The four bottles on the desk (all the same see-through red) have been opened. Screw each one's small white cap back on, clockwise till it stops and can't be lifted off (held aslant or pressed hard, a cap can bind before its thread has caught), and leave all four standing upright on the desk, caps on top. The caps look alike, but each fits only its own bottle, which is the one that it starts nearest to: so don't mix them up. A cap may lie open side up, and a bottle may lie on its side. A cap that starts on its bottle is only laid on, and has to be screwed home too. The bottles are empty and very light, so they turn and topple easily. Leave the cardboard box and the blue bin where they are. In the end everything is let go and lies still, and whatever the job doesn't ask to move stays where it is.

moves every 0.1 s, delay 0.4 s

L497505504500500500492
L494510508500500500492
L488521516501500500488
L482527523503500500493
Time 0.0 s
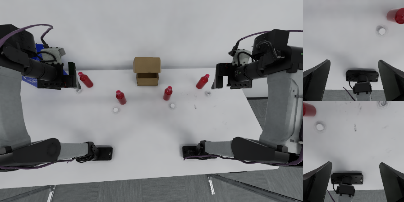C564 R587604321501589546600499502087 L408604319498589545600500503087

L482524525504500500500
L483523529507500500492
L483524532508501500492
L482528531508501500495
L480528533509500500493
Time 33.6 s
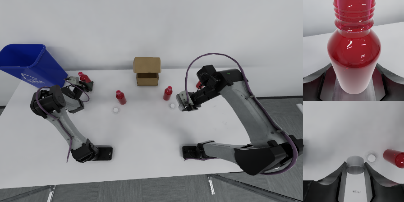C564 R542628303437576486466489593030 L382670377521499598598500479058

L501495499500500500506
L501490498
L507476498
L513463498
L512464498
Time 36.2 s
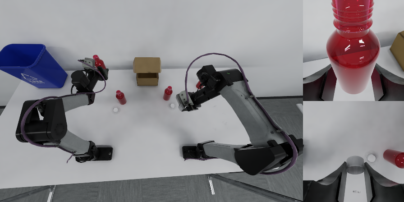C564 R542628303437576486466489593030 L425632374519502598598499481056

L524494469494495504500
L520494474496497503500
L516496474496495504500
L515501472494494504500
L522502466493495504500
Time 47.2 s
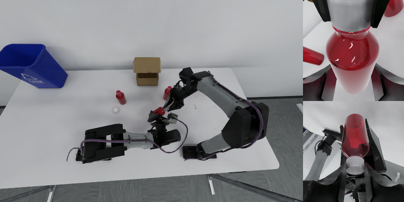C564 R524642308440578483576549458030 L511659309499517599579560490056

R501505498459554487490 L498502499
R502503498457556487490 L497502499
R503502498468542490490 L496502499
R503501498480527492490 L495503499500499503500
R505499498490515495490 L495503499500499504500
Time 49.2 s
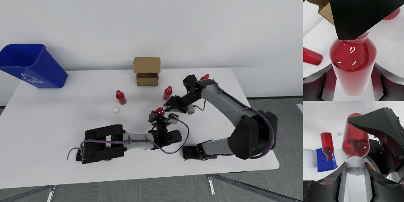C564 R523642308440578482506482402030 L513658308500516599581557490056

R503499502 L490511502499499506500
R502499502 L489511502499499506500
R502499502 L489511502500499506500
R502499502 L489511502500499506500
R501500502 L488511502500499506500
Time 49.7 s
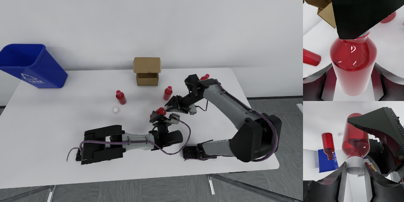C564 R525641307441579483503481402030 L515656307502516599583555490056

R501500502 L488512502499499506500
R501500502 L488512502499499507500
R501500502 L488512502499499507500
R501500502 L488512502499499507500
R501500502 L488512502499499507500
L488512502499498507500
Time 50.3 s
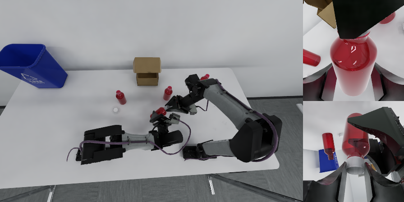C564 R525641307441579483503481402030 L515656307502516599583555489056

R501500502 L488512502499498507531
L488512502499499507531
R498501500 L490510502499499506520
R493506494500495500490 L497506503
R493507494499496500490 L503502502
R494507495499496501490 L504501501
R496507497499497501490 L505499494
R498506498 L505498488
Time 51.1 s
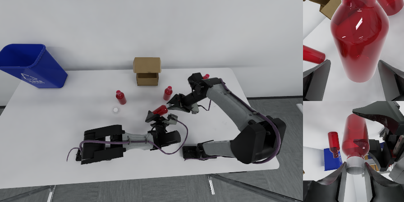C564 R527639309441579487498483401030 L510659307499517599579561490086

R498506499 L505493474
R498506499 L505488462
R499504499 L505489464
L493487465499500501500
L481485468497498503500
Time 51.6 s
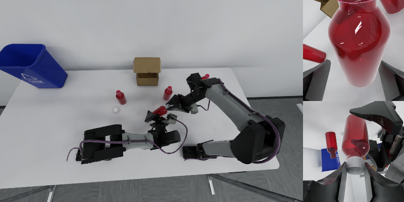C564 R526639308441580486501483401030 L510659307498518598579561491086

L482486475497498503500
L476479481494498502500
L467476488489498503500
L467472492487497501500
L464464496484497498500
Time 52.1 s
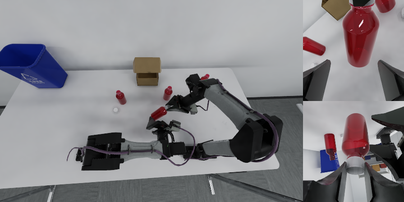C564 R526641308441580485502482402030 L513653295499519598582556490086

L460466500483496498500
L455471504481496500500
L465483502485497503500
L465487501484498503500
L463489502482499503500
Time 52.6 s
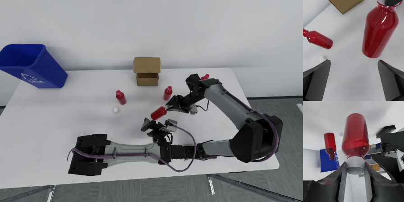C564 R526641308441579484502482402030 L505643292497528596584552487086

L456485505480498502500
L452481508480497499500
L453483506480497499500
L454489504480498500500
L468496499484501502500
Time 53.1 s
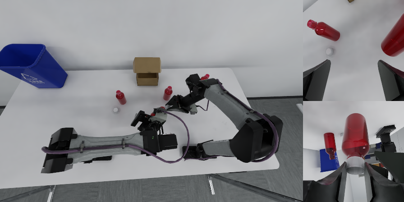C564 R526640308441579484502482402030 L492635295492544589588546486086

L469496498484502500500
L466495500484501498500
L459492504482499496500
L469493500486501497500
L472493498487502496500
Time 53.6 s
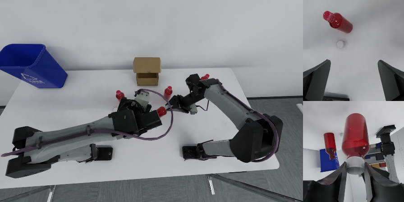C564 R526640308441579484502482402030 L476628301487559580592538488086

L473493499487503494500
L465490504486500492500
L474490501490502493500
L479489499491504491500
L480487501492504490500
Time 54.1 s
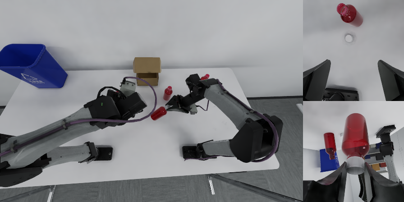C564 R526640308441579484502482402030 L463625306484570570594532490086

L471483506492502488500
L482483504495503489500
R505501500501499498490 L485482503497506488500
R511501499502498497490 L483483503498506488500
R516502498503497496490 L474480507498504486500
